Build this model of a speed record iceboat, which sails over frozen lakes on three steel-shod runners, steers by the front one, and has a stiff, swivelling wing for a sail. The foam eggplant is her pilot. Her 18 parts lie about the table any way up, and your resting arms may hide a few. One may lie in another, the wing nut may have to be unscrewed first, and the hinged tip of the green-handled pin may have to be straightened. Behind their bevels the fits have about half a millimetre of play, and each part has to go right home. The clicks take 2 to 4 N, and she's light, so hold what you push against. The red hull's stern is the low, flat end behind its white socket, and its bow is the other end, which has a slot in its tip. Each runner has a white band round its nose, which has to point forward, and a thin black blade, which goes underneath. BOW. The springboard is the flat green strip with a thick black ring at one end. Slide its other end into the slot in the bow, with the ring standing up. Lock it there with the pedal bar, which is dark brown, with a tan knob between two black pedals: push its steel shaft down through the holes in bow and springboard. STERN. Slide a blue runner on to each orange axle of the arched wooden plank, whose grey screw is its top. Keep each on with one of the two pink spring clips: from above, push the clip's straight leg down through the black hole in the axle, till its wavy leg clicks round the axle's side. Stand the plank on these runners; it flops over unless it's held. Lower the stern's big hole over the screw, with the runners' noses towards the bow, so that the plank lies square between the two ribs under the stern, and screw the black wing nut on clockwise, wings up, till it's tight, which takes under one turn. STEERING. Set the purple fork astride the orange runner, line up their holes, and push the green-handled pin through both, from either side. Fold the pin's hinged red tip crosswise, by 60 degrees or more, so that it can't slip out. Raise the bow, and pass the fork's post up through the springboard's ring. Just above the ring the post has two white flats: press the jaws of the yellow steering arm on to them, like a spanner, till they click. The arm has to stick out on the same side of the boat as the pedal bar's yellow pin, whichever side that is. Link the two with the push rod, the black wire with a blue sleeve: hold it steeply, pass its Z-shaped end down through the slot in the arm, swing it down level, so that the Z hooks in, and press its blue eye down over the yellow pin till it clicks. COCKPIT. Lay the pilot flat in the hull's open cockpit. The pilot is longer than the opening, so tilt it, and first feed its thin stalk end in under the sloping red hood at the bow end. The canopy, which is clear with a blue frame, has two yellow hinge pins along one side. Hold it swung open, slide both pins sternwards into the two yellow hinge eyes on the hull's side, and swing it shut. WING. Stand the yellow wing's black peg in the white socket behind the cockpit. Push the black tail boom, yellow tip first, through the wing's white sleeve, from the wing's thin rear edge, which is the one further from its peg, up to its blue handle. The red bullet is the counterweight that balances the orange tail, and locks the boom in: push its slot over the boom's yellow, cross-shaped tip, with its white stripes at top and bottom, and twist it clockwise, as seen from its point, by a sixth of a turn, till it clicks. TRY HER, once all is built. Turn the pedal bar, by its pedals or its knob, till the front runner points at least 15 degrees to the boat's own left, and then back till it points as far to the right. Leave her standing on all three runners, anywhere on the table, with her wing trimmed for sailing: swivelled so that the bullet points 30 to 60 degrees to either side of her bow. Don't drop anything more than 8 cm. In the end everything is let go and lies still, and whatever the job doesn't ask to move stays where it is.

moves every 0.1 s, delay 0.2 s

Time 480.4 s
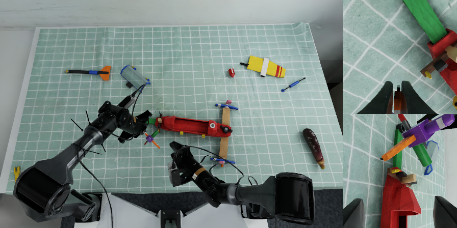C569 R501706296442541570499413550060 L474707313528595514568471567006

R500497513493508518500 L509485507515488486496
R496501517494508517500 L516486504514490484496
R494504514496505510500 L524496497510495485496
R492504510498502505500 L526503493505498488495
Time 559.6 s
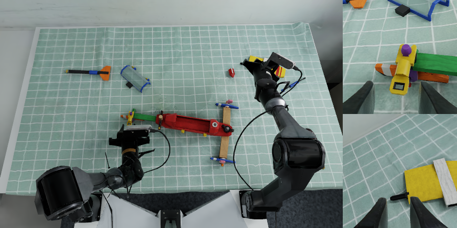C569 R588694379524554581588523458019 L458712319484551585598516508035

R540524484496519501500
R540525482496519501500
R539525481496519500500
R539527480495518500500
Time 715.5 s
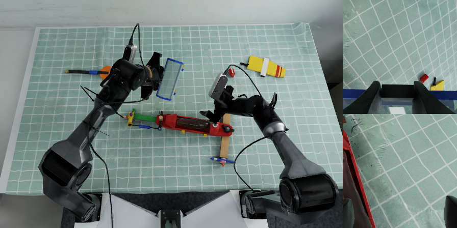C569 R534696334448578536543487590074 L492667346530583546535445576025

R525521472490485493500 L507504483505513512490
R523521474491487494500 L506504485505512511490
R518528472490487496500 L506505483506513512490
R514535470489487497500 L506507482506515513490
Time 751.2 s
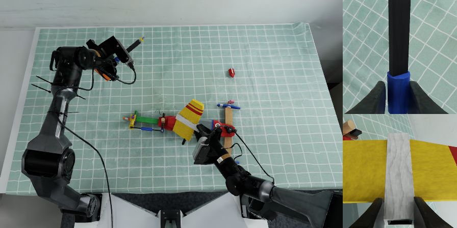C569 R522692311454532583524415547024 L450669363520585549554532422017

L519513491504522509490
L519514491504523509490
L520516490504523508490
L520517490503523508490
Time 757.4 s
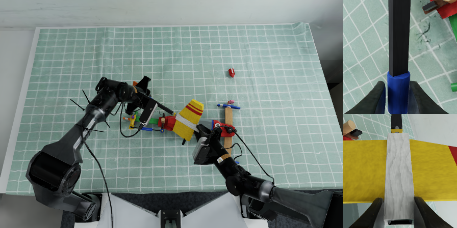C569 R522692311454532583523415547024 L477696341528591532452542423018

L502498501
L502497501
L502497501
L501498501
L501498501
L500498501
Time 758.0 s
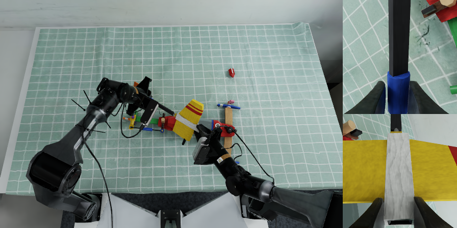C569 R522692311454532583523415547024 L478696341528591531452542423018

L500498501
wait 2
L502498499
L504499498
L506498497
L507498496
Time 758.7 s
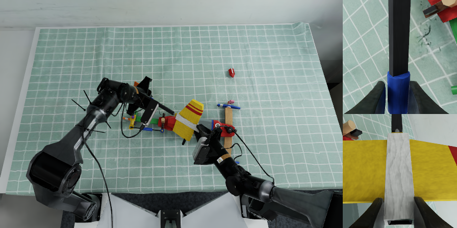C569 R522692311454532583523415547024 L478696341529590532452542423018

L505498497
L502499499
hold
hold
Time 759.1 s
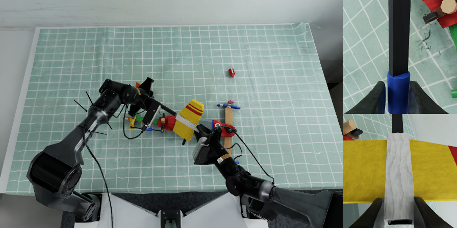C569 R522692311454532583523415547024 L479695340528590532452542423018

hold
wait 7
L503499498
L506499495
L510499493
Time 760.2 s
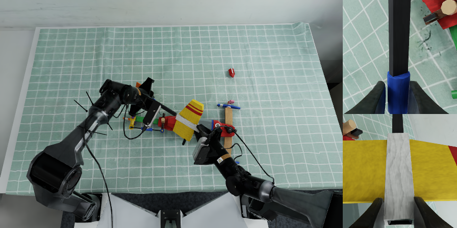C569 R522692311454532583523415547024 L480695340529590532452543423018

L510498493
L506498495
L505499496
L505499496
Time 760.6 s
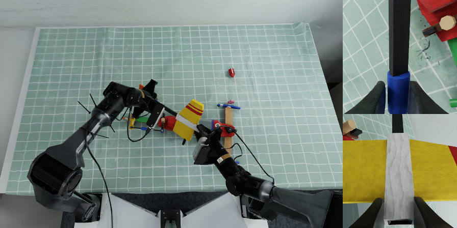C569 R522692311454532583523415546024 L483695338529590532452542423018

L506499495
L504499497
L503499497
L504498497
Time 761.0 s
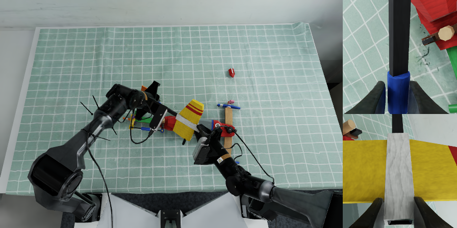C569 R522692311454532583523415546024 L486695336529590532453542423018

L504498497
L503499498
hold
hold
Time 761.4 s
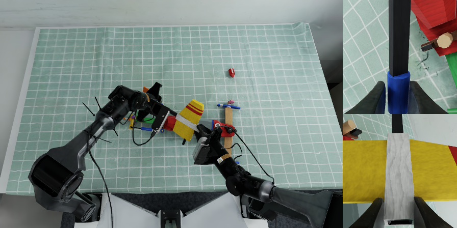C569 R522692311454532583523415546024 L487695335529590532453542423018

hold
hold
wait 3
L502499498
L506499496
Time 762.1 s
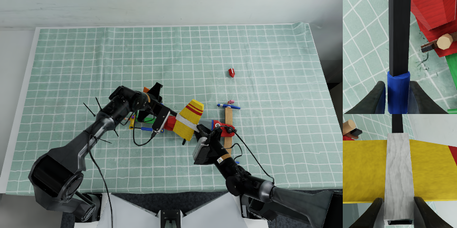C569 R522692311454532583523415546024 L487695335529590532453542423018

L509498494
L511498492
L512498492
L513498491
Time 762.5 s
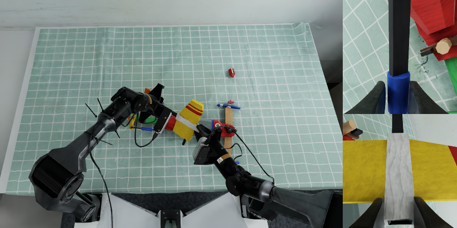C569 R522692311454533582523415547024 L489695334528590532452542423018

L513498491
L514498491
L514498491
L514498492
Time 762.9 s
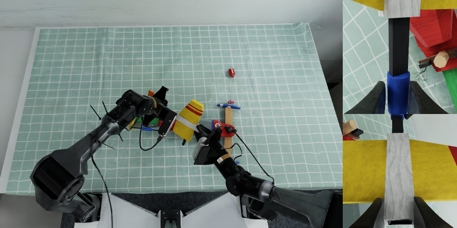C569 R522692311454533582523415547024 L492694331528590533452542423018

L513498492
L513499492
L510500494
L509500495
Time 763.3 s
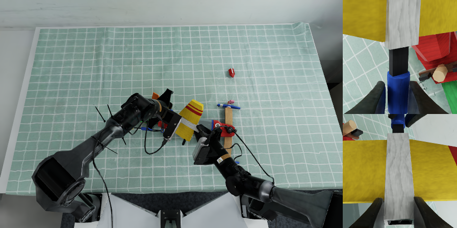C569 R522692311454532582523415547024 L497693328528590533452543423018

L508501495
L509501495
L508501496
L508501496
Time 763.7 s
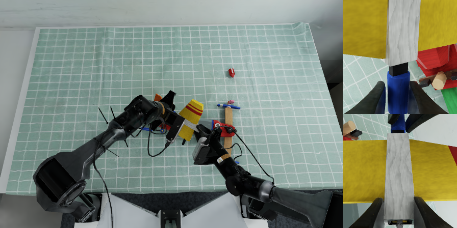C569 R521692311454532583523415546024 L499693327528590534452544424018

L508501495
L508502495
L506502497
L505502498
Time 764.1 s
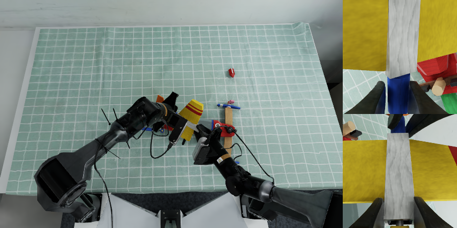C569 R521691311454532583523414546024 L500693325528590534452544424018

L505502498
L505502498
L505502498
L505502498
L505502498
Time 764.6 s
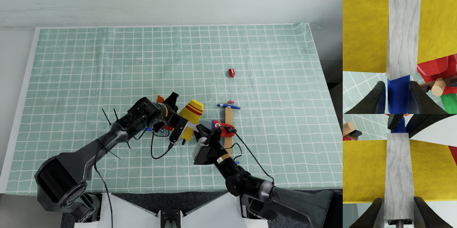C569 R521691311454532583523415546024 L500693325528590534452543423018

L504502498
L504501498
L503501498
L503500498
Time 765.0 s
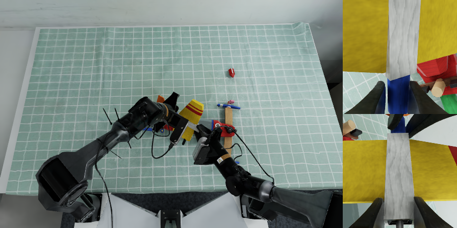C569 R522692311454532583523415547024 L501693325527590533452543423018

L502500498
L502500499
L502500499
L502500499
L502499499
L502499499
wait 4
L500499500500500500490
L500499501
hold
hold
hold
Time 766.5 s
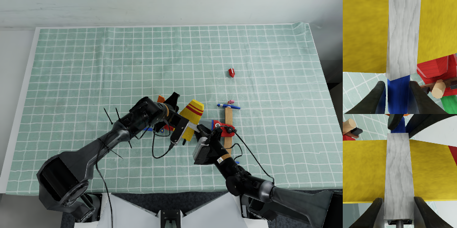C569 R522692311454533583523415547024 L501693326527590533452542423017

hold
R499500500500500500517
R500500500500500500517
R500500500500500500511 L498499501
L497499501
L497499501
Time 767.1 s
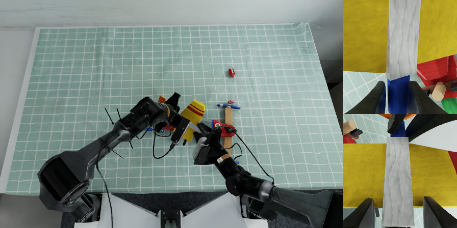C569 R522692311454532583523415546040 L502693325527590533452542423017

L497499501
L497499501
L497499501
L498499501
L498499501
L498499501
L498499501
L498499501
L498500501
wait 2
R503499496
R505497491
R510493482499500501500
R516491475498501502500 L498501501
R514488476495499507500 L498501501
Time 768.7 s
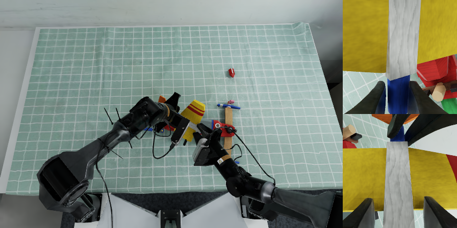C569 R521689308452530582524414546040 L502693325528590532452543423017

R511485481493499512500 L498501501
R505480485493497517500 L498501501
R500477486493496519500 L499501501
R499472490494496521500 L499501501
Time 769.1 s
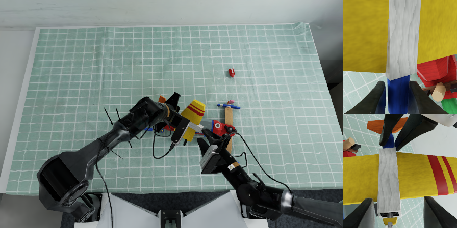C569 R524682302447528580534421550040 L502693325528590532452543423017

R500467493494497523500
R503464501495499524500
R505462507497501523500
R510469519497506518500
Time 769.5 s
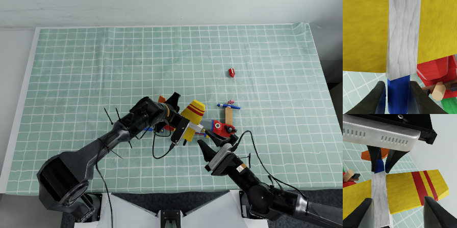C569 R524673300439519577549433555040 L502693325528590533452543423017

R513478528496509514500
R510489523496507508500
R511502526494508504500
R513510531492510501500
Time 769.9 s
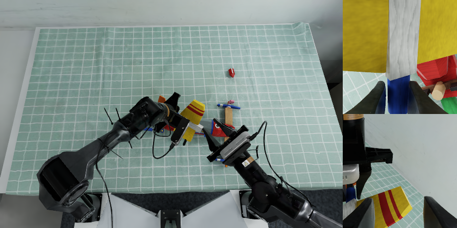C569 R528661307444508582568448552040 L502693325528590533452542423017

R517512536491512501500
R519515536491511501500
R521517536491511500500
R521520535490511500500
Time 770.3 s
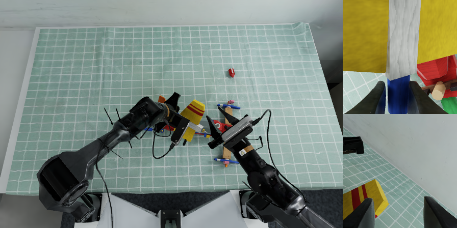C569 R533664318454514588575453547040 L502693325528590533452542423017

R515514524493508500500
R516515523493507501500
R520519526492508501500
R524521530491510502500
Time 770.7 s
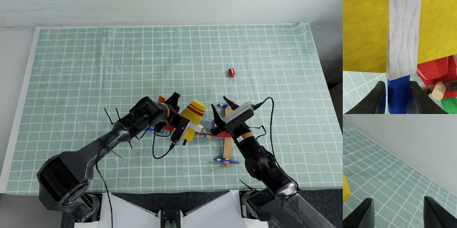C569 R537669327462522590579457544040 L502693325528590533452542423017

R517516521493507501500
R518517521493507502500
R521519524493508502500
R525523528492509503500
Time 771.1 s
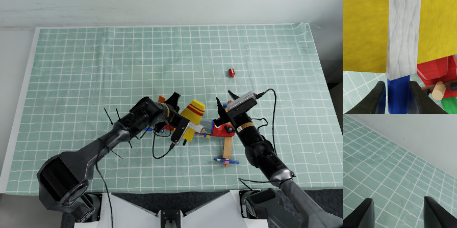C569 R544675336471531591583462540040 L502693325528590533452542423017

R518516520495507502500
R518516520495506503500
R520517523495507504500
R524521527494508505500
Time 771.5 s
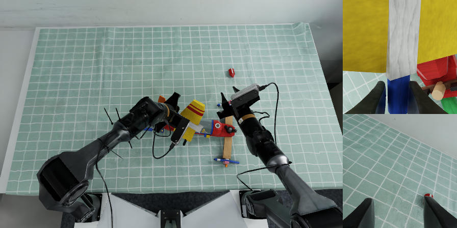C569 R550682343477538590587467536040 L502693325528590533452542423017

R517515519497506504500
R517516519497505504500
R518519522497506505500
R522524526496507506500
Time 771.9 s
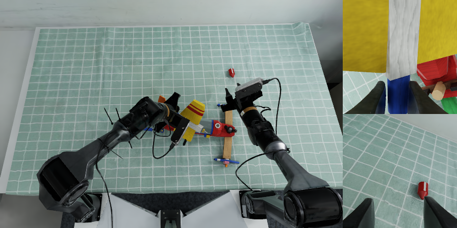C569 R556690351483544588591473531040 L502693325528590533452543423017

R516517518497505505500
R515518518498505505500
R515521521498505506500
R518527525497506507500
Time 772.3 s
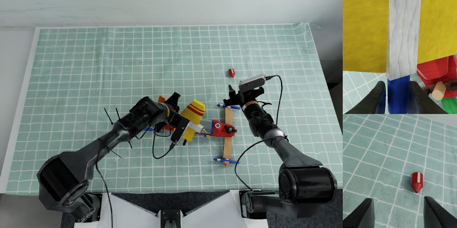C569 R561697357486548586594479527040 L502693325528590533452543423017

R513518518498504505500
R511519518499504506500
R511523522500504507500
R512528525500505508500
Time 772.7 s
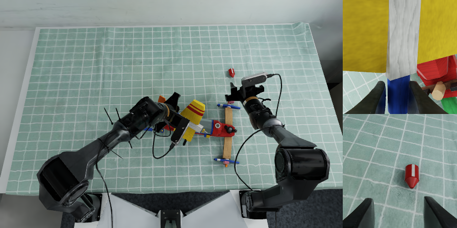C569 R565705364487552585596486523040 L502693325528590533452542423017

R510520518500504506500
R507516517501503505500
R505514517502503504500
R504515517502503504500
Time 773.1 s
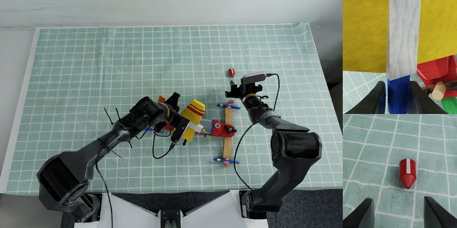C569 R568714371488553584598494518040 L502693325528590533452542423017

R505513514502503503500
R505510512502503503500
R505507510502503503500
R505503507502502502500
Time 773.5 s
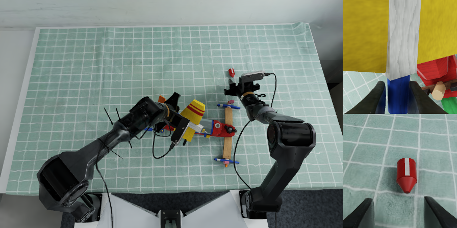C569 R568720376487552584598497517040 L502693325528590533452542423017

R504501506502502502500
R504501507502502502500
R504502508502502501500
R504502509
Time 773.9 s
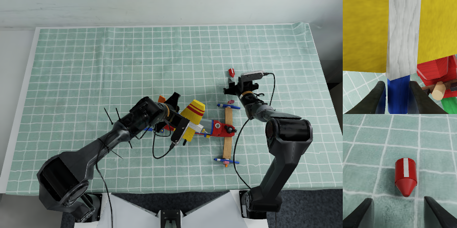C569 R568722377487552585599498517040 L502693325528590533452542423017

R503502508
R503500505
R502499502
R502498501
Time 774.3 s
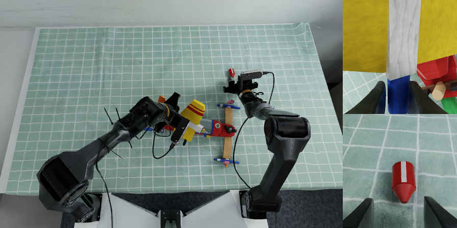C569 R569723380487551585599498516040 L502693325528590533452542423017

R502498501
R502498501
R502498501
R501499501
hold
